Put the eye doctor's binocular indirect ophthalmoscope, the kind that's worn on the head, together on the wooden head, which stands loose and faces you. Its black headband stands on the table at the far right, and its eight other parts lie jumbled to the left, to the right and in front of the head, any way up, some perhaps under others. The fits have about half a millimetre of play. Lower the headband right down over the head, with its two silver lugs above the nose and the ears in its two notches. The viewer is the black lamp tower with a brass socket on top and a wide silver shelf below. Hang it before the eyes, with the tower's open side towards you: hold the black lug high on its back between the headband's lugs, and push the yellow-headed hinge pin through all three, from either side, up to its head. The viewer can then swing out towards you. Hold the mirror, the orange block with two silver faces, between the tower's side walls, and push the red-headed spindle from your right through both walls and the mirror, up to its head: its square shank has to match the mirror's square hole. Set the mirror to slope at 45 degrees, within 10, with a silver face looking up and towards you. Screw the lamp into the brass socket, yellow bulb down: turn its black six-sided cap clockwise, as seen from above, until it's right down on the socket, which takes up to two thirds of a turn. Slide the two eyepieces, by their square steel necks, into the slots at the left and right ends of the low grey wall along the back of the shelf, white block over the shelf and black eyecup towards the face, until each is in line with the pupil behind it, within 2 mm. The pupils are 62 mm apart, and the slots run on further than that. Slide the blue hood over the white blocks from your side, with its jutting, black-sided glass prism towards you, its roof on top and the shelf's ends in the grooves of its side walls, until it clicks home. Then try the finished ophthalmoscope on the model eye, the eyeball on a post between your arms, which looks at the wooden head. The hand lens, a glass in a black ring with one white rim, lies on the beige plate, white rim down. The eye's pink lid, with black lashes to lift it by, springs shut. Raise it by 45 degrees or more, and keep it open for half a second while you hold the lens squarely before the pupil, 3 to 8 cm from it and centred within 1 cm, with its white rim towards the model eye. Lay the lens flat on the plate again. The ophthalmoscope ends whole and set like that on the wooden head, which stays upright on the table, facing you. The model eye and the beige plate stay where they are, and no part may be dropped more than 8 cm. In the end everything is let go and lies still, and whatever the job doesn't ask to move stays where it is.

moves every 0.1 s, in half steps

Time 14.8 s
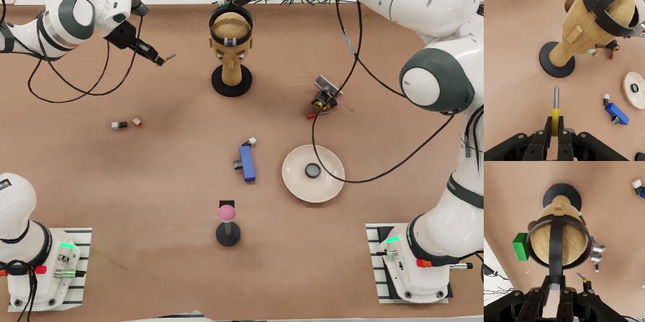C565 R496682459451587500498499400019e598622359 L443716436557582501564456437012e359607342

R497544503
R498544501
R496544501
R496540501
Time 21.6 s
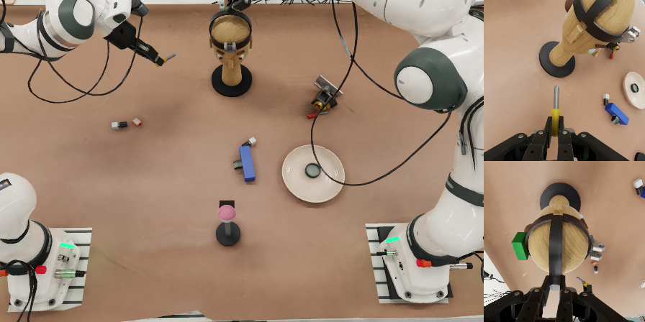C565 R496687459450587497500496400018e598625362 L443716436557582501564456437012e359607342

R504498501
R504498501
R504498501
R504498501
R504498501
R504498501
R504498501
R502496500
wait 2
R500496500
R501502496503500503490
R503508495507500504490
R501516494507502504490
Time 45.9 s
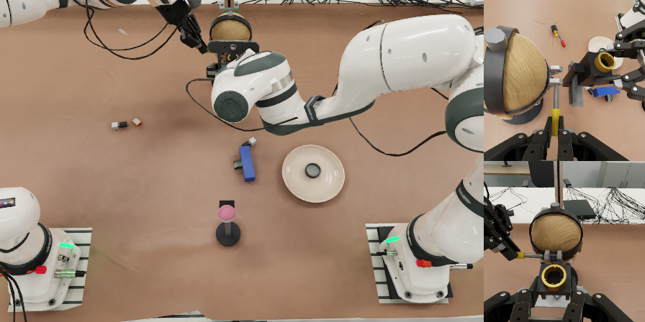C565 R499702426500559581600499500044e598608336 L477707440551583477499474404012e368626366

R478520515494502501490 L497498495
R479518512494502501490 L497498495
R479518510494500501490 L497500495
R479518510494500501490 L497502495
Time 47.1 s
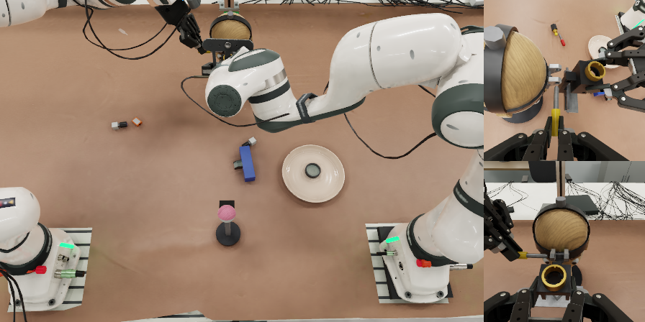C565 R495705428500561579600500500044e595610338 L477707440550583477499474404012e368626365

R506496499
R506496499
R506496499
R505496497
R505496497
R505496497
R504496501 L502500500
R503496505502500499490 L504500499
R503496505
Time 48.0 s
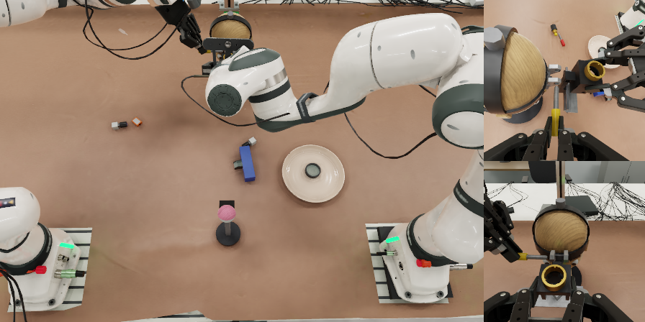C565 R496704428501561579600500499044e595610338 L477707440550583477498474403012e368626365

R503498503
R503498507
R502498509
R503498513
R501498515
R498498516 L506500499
R496498516 L510500500
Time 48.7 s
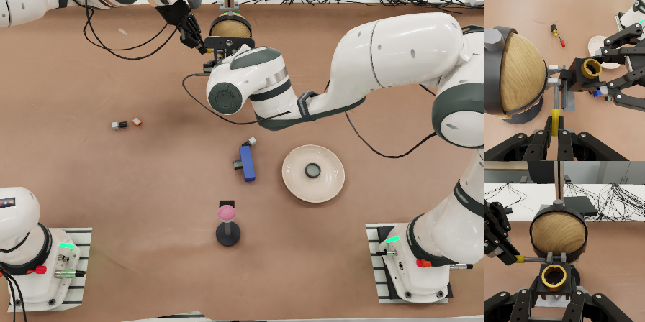C565 R497704429501561579600499499044e595610338 L477707440550583477498474403012e368626365

R495498513 L513500499
R495500511 L516500500
R495500511 L514500501
R495500511 L512502501
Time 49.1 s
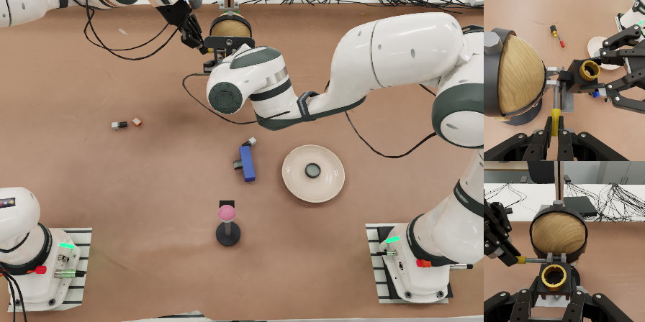C565 R497704429501561579600499499044e595610339 L478706439550583477498474403012e368625365

R495500511 L512502503
R495500511 L510502502
R495500511 L510502502
R495500511 L510502502
R498504508 L509502504
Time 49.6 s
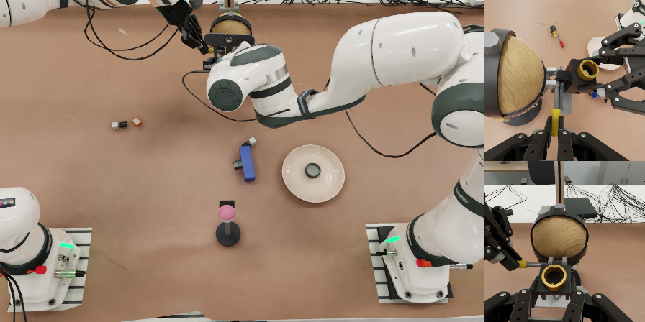C565 R496703431501561579600500499044e596610339 L478706439550583477499474404012e369625365

R498508501 L507502504
R497510497 L507502504
R497506495 L507502504
R497502495 L505500503
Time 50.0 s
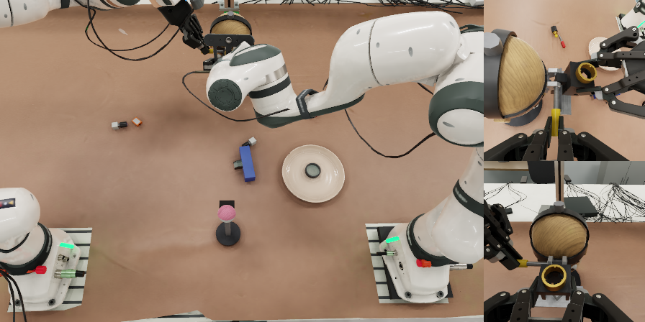C565 R496705431501561579600499499044e595611339 L479707439550583477499474403012e369626365

R497498497 L503500503
R497496495
R499496496
R499496496
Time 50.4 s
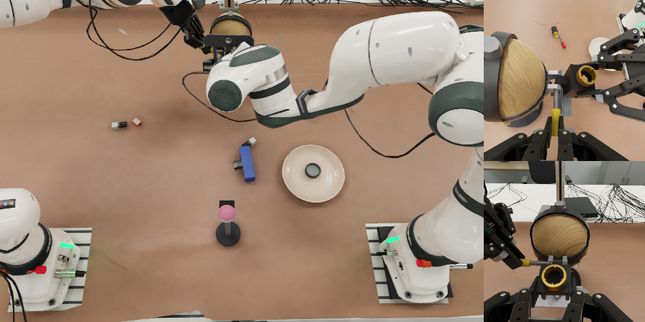C565 R496705431501561579600499500044e595611340 L480707439550583477499474403012e370626365

R499496496
R500496498
hold
hold
hold
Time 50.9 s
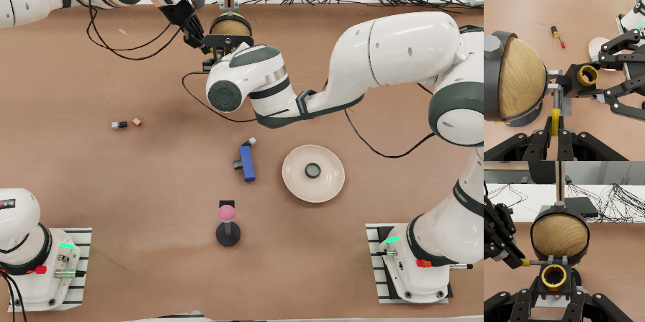C565 R496704431501561579600499500044e595611339 L479707440550583477499474404012e370626366

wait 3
R501498504
R501498506
R500498510
R499498512
R499500512
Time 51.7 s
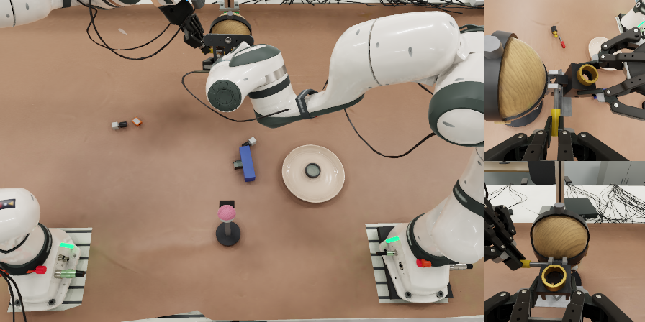C565 R496704432501560580600499499044e595611340 L479707440550583477499474404012e370626366

R500502510
R500504508 L502500499
R499504506 L508500500500500498490
R499504506 L512500501
R499506506 L516500500
R499506504 L520500501
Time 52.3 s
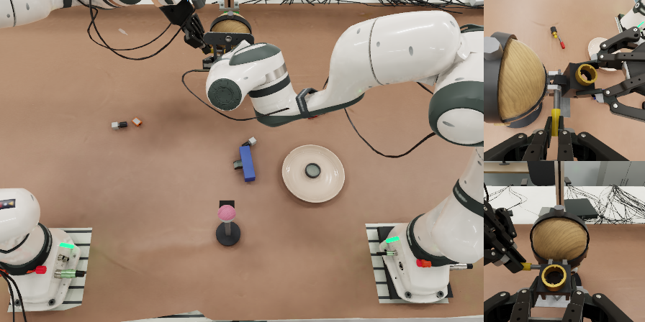C565 R496703432501560580600500499044e595611340 L480707440550583477498474404012e370627366

R499506504 L527500500
R498506501 L533500499
R498506501 L539500499
R496504501 L546500498
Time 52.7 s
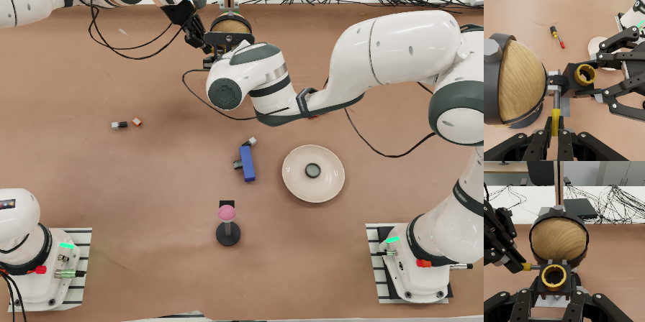C565 R496704433501560580600500499044e595611340 L480707440550583477498474403012e370627366

R496504501 L552500498
R496504501 L556500497
R496504501 L560500498
R496504501 L560500498499496494490
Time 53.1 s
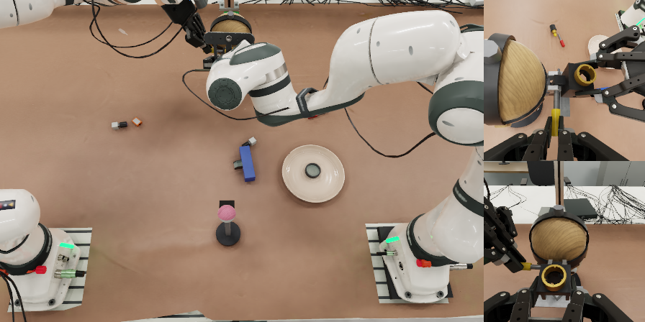C565 R496704433501560580600499499044e595611340 L480707440548584476497474403012e371627367

R496504501 L560500498499496494490
R494504499 L558502497499496494490
R494504499 L556500497499496494490
R494504499 L556500497500496492490
R494504499 L556500497500496492490
R494504499 L556500497500496492490
R494504499 L556500497500496492490
R494504499 L556500497500496492490
R494504499 L556500497500496492490
R494504499 L556500497500496492490
R494504499 L556500497500496492490
R494504499 L556500497500496492490
R494504499 L556500497500496492490
R494504499 L556500497500496492490
R494504499 L556500497500496492490
R494504499 L556500497500496492490
R500500500 L500500500500500500490
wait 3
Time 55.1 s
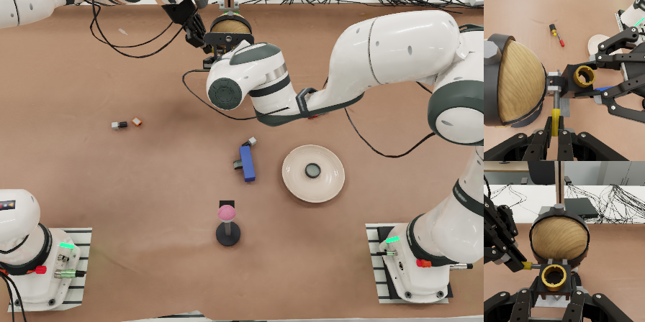C565 R496704433501561580600499499044e595611340 L480707440548584476497474403012e371628367

R504496501
R502496500
R502496499
R502496499
R502496499
R502496499
R502496499
R502496499
R502496499
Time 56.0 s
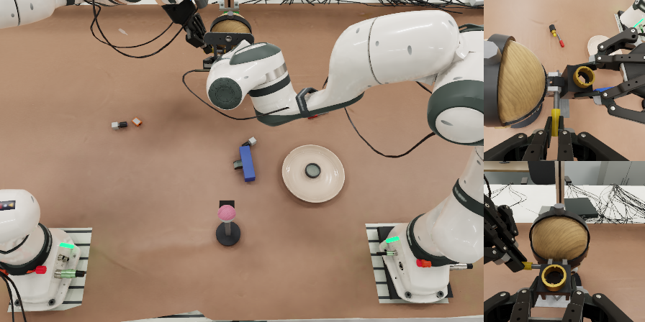C565 R496704433501561580600499499044e595611340 L481707440548584476497474404012e371628367

R502496499
R502496499
R502496499
R502496499
R502496499 L498500500500498498490
R502496499 L499500498501496496490
R502496499 L499500498501496496490
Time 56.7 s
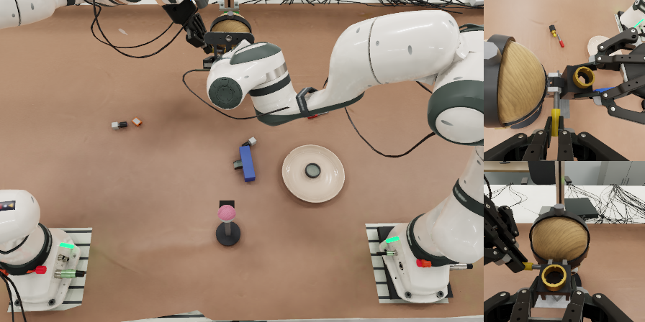C565 R496704433501561580600499500044e595611340 L481707440549584476497474404012e372628367

R502498499 L501500496503494495490
R502498499 L503500497507496496490
R503498497 L505500497511496496490
R503498497 L507500497507496497490
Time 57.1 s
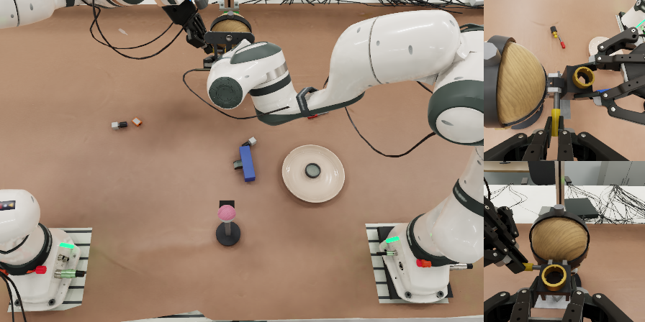C565 R496704433501560580600499500044e595611340 L481707440549584478498475403012e371627366

L511500496503496497490
L511500496497496497490
L513502497495496497490
L513502497495496497490
L513502497495498497490
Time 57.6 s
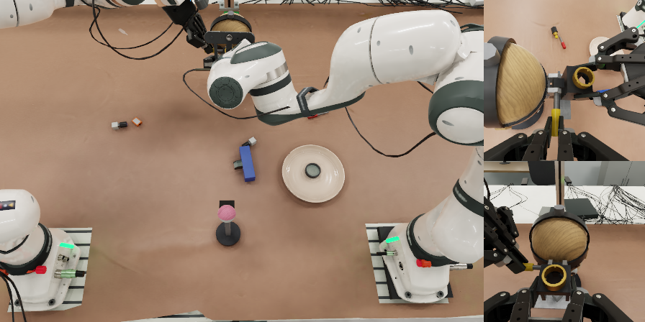C565 R496704433501560580600499500044e595611340 L481706440550584478498476403012e372626365

L513502497
L513502497
L513502497
L513502499
L511502498
L509502498
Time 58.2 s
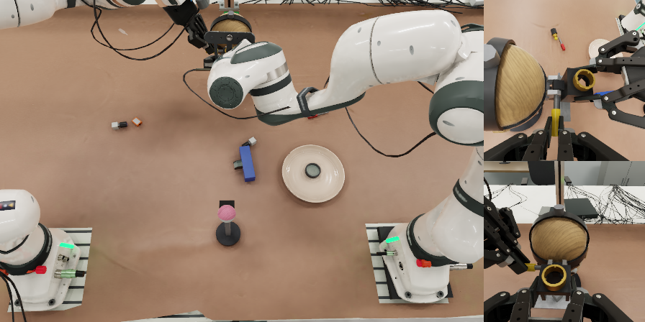C565 R496704433501561580600499500044e595611340 L483707439551583477499474403012e372627366

L504500499
hold
hold
hold
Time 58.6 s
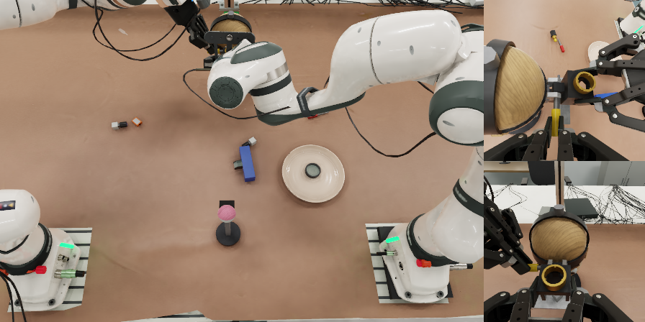C565 R496704433501561580600499500044e595611340 L483707439552582476498473404012e371628367

L496500499
L496500499
L496500499
hold
L496500499
hold
R498504500502500499490
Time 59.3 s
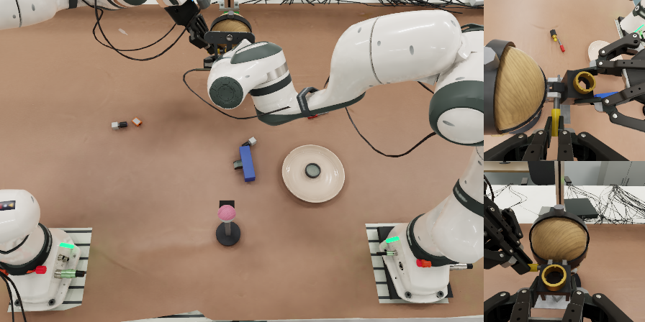C565 R496704433501561580600499500044e595611340 L483707439551583476498474404012e372628367

R498508500504500499490
R498506500 L500500500504498501490
R498506500 L504498499506498501490
R498506500 L510500500508498502490
R498506500 L515500499508498502490
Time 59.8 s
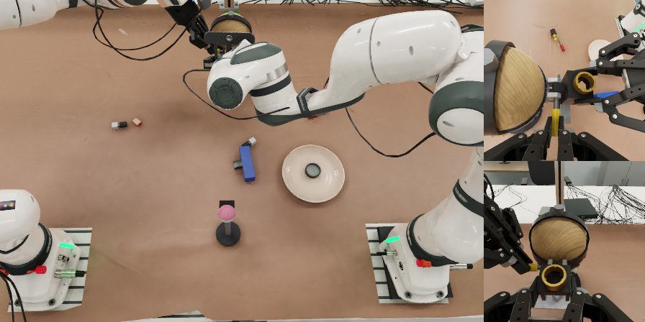C565 R496704433501560580600499500044e595611340 L484707439550583477498474403012e372628367

R498506500 L521500499506496501490
R498506501 L527500500502496499490
R498506501 L526500502
R497506503 L526500502500498498490
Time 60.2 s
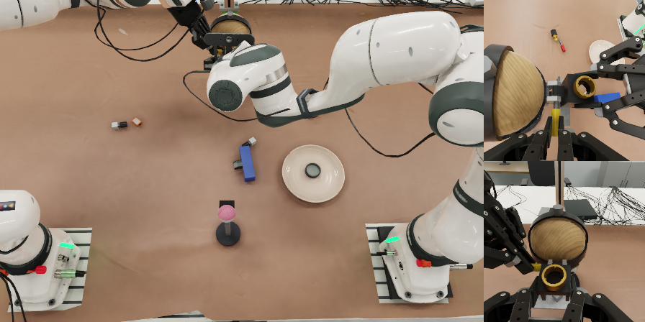C565 R497704432501559580600498500044e595611339 L485707439550584478499475403012e372628367

R497506503 L524500503
R497504503 L524500503
R497504503 L519498505
R495504503 L518498504
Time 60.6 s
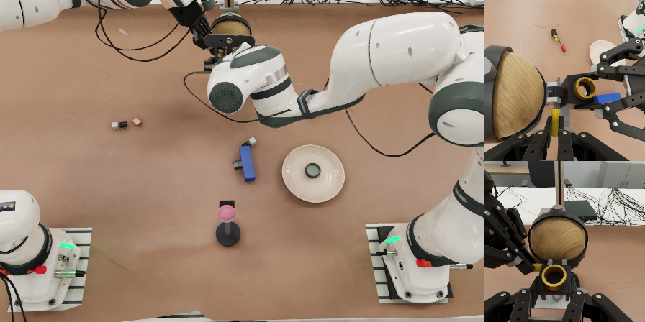C565 R497704432501559581600499500044e595611339 L486707439550584478499475403012e373628367

R495504503 L518498504
R495504503 L518498504
R495504503 L518498504
R495502503 L518498504
R495502503 L518498504
R495502503 L518498504
R495502503 L518498504
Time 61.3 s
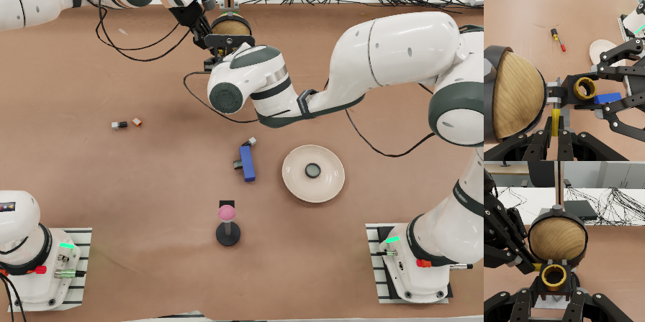C565 R497704432501559581600499499044e595611339 L486707439549584478499475403012e373628367

R495502503 L516498504
R495502503 L516498504
R495502503 L516498504
R495502503 L516498504
R495502503 L516498504
R495502503 L516498504
R498502501500498500490 L510498500499496496490
R498502501500494500490 L506498499499494496490
R500504500502492500490 L502500499499492496490
R500504500502492500490 L499500496499490496490
R502504499500492502490 L499500496501492496490
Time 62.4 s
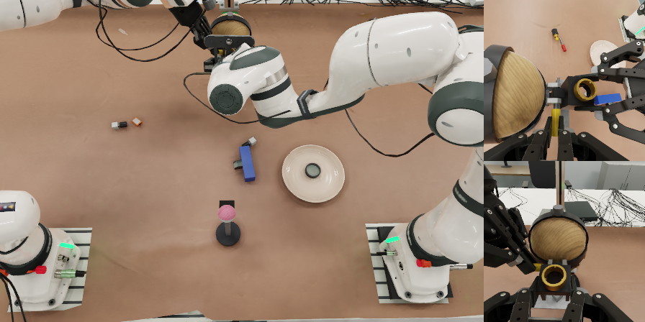C565 R497704432501558581600498500044e595611340 L486707439549584478501474403012e373628367

R502502499500492502490 L499500498501492496490
R500502498500494502490 L500500498505494497490
R498502500500494502490 L503500497509494496490
R498502500500494502490 L505500497511494496490
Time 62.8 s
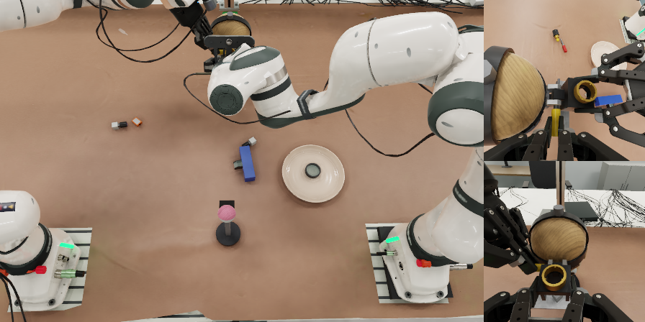C565 R497704432501558582600498500044e595611340 L487707439550584479502475403012e373628366

R498502500500494502490 L507500497511494496490
R498502500500494502490 L507498497505496497490
R498502500500494502490 L507500497499496498490
R498502500500494502490 L507500497
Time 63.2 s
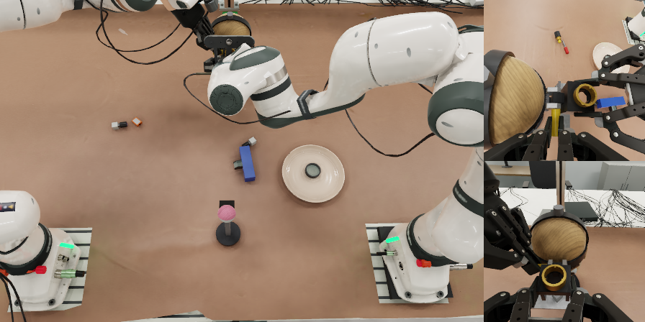C565 R496704432501558582600498500044e595611340 L488707439550584481502477403012e374627366

R498502500500494502490 L506500499494498499490
R498502500500494502490 L506500499
R498502500500494502490 L506500499
R498502500500494502490 L504500499
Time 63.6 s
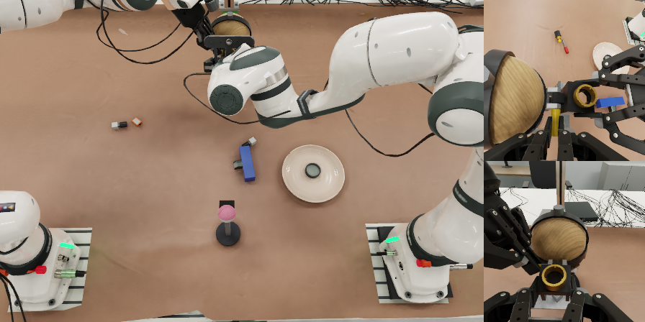C565 R496704432501558582600498501044e595611340 L488707439550585481503476403012e374627366

R498502500500494502490 L504500499
R498502500500494502490 L504500499
R498502500500494502490 L504500499
R499502498500494502490 L504500499
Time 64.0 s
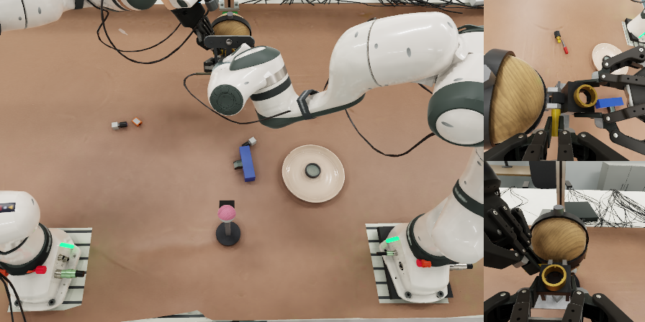C565 R496704432501558582600498501044e595611340 L488707439550584480503475403012e374627366

R499502498500494502490 L504500499
R499502498500494502490 L504500499
R499502498500494502490 L504500499
R499502498500494502490 L504500499
R499502498500494502490 L504500499
R499502498500494502490 L504500499
R499502498500494502490 L504500499
R499502498500494502490
R499502498500494502490
R499502498500494502490
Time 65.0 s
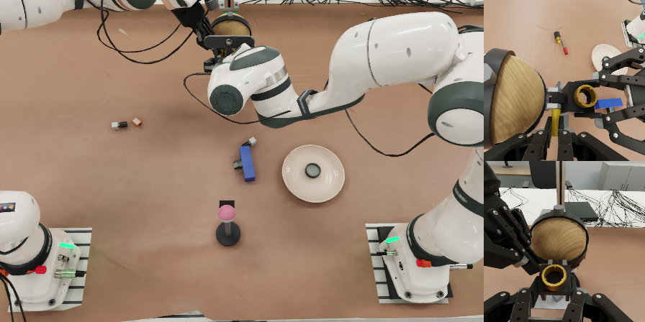C565 R496704432501558582600498501044e595611340 L488707439551584479504474404012e374627366

R499502498500494502490 L504500499500500498514
R499502498500494502490 L504500499500500498510
R499502498500494502490 L504500499502500499510
R498502500500494502490
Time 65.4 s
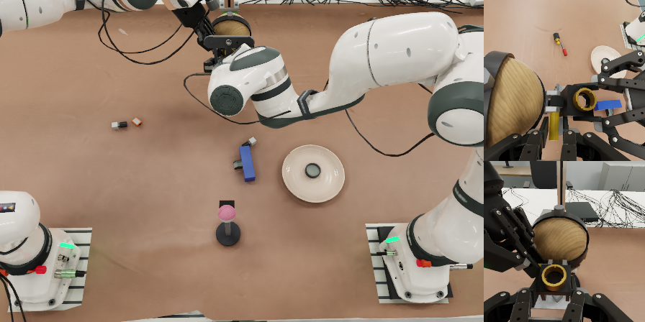C565 R496704432500558582600498501044e595611340 L489707438551583479504473404023e374628366

L495500503
L495500503
L495500503
L495500503
L495500503
L495500503
L495500503
L487486505
L477472509
L460454513504502501500
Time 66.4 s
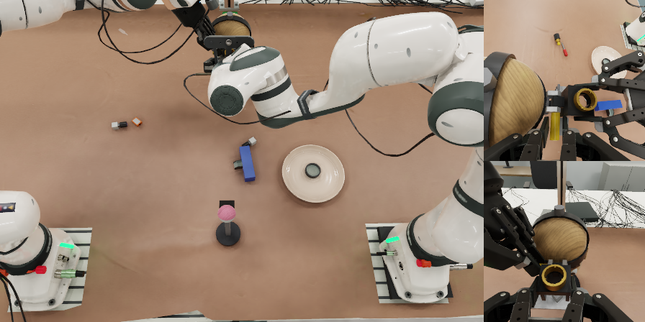C565 R496704432500558582600498501044e595611340 L489706439552583479504474404022e374627366

L442438513505504503500
L408472497512516509500
L380514476519526517500
R504502501498498501514 L350566455525538524500
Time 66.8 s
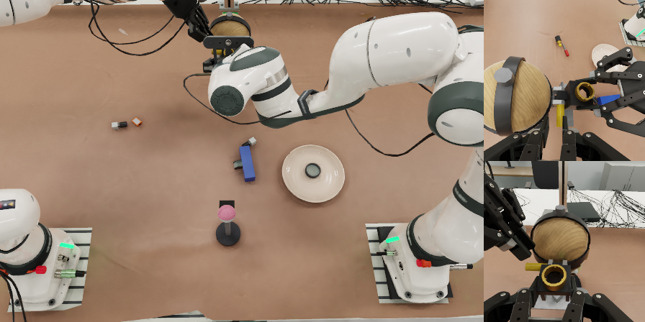C565 R496704432499558582600498502044e595611340 L482702441551584482497481402022e370624364

R506502501498498501512 L330602438530544530500
R506502501498498501512 L319618431533548534516
R508502502498498501505 L313622428533548536516
R514498503 L312620427532550538515
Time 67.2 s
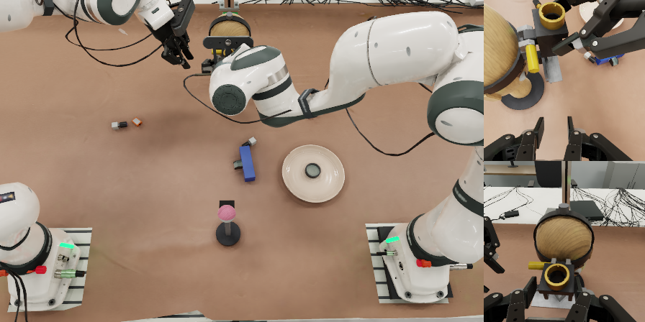C565 R494705432497559581600500504056e595611340 L462718434538591485475495403037e363618358

R514498501 L311616429532550538500
R513496497 L311614431530552540500
R512496494 L311612431528552539500
R510496494 L316606435524550538500
